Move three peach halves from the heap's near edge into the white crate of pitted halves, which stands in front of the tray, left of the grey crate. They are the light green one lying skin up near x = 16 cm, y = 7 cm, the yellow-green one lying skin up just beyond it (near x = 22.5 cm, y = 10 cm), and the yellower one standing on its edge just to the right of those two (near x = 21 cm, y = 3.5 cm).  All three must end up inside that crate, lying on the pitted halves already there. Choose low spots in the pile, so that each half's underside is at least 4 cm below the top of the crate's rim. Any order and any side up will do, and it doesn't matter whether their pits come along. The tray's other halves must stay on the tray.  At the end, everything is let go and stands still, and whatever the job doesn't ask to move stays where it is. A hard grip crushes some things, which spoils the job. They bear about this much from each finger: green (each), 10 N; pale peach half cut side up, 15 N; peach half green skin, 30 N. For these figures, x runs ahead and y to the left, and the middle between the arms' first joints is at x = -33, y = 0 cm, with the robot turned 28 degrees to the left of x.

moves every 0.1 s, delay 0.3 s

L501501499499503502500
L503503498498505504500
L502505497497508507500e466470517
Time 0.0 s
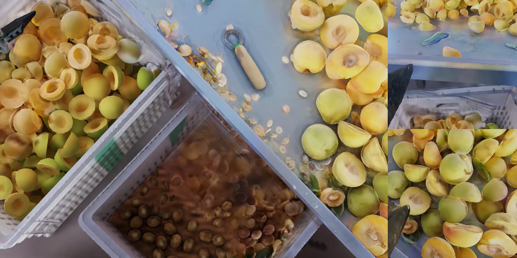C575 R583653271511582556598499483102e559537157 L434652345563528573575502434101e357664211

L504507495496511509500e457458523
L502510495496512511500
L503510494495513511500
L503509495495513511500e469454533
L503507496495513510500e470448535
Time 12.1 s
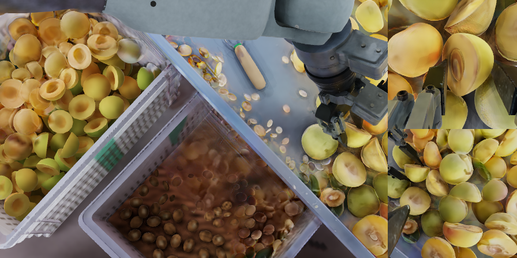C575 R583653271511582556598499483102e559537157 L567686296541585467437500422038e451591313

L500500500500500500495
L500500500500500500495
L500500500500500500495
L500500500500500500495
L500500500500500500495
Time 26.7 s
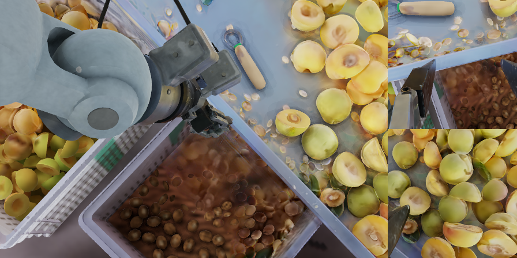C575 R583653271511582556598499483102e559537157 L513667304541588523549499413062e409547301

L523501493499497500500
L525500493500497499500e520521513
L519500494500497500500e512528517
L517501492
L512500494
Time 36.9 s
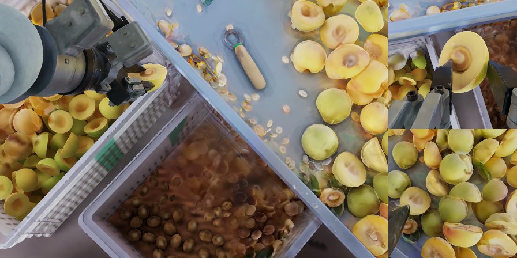C575 R583653271511582556598499483102e559537157 L481668315540588526553501415030e362589302

L467522499499501501500
L479515497
L481516497499501501500
L476522498
L471528496499501500500
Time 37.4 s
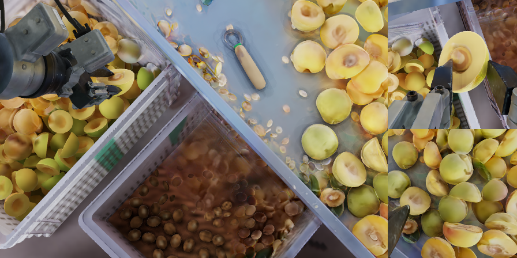C575 R583653271511582556598499483102e559537157 L469675315540588524551500414030e349592290

L482517496
L483518495
L479523497e487508480
L474530494498501501500e489498480
L483519497
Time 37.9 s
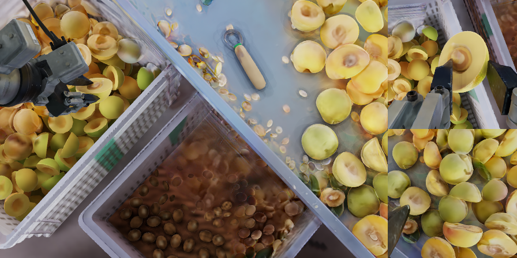C575 R583653271511582556598499483102e559537157 L459684315541588524549501413030e341593281

L479520499
L476525499e511451504
L469530497499500501500e514455506
L478522496
L478522496
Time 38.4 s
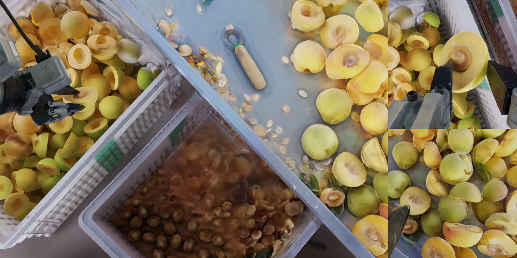C575 R583653271511582556598499483102e559537157 L450694314543587523547500412030e339590275

L477523499500501501500
L470530497
L479521497
L480522497499500501500
L479526498499502500500
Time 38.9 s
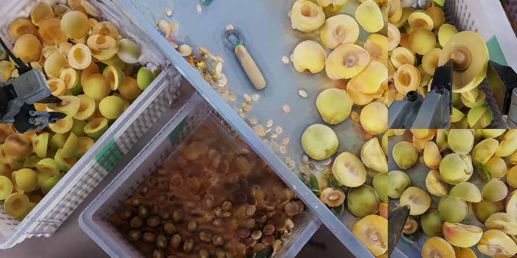C575 R583653271511582556598499483102e559537157 L439705313543588523546501411030e342578277

L472534496
L481522498
L486524497
L489531498
L485537497
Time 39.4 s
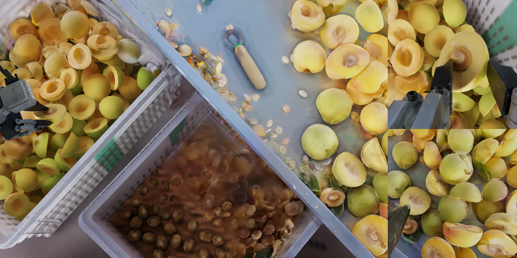C575 R583653271511582556598499483102e559537157 L430716313543588521544500410030e342581278

L489523499
L494520500
L498522500
L497523498
L497518500
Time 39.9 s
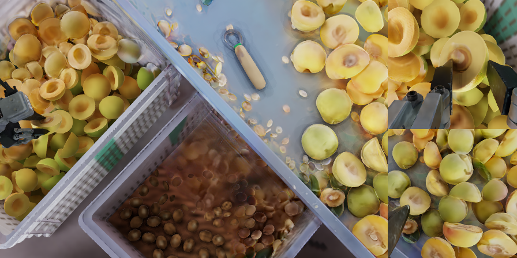C575 R583653271511582556598499483102e559537157 L426729312542588521544500410030e339593276

L498511500
L498509500
L499509500
L498509500
L498506501
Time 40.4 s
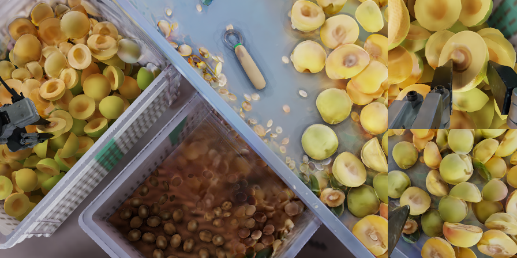C575 R583653271511582556598499483102e559537157 L425737312542588521545500410030e336604272

L499506501
L499507500
L499508500
L498506500
L498503499500500501531
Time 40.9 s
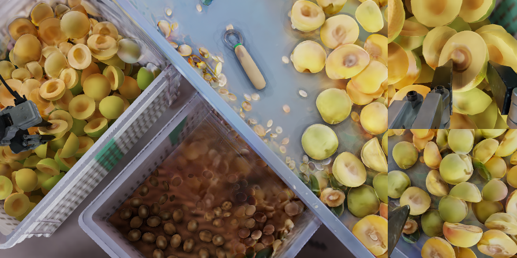C575 R583653271511582556598499483102e559537157 L425741312542588521545500410030e335609270

L498502499500501501531
L500501499500500500522
L499501498500500500506
L499502498
L498502497
